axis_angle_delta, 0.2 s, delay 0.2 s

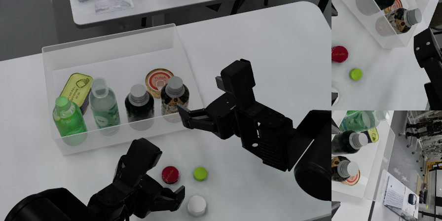R 588 -135 174, 83 39 -41, 42 -91 0, 96. L 473 -33 88, 49 -59 -65, -77 -63 0, 103. Camera 157 35 867, 50 -12 -85, -24 -97 0

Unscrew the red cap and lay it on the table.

right position: -1.3 -0.6 0.9; rotation: -0.14 0.98 0.11 0.7; gripper: 9.9
left position: -0.3 0.4 0.7; rotation: -0.64 0.24 0.73 0.1; gripper: 10.6
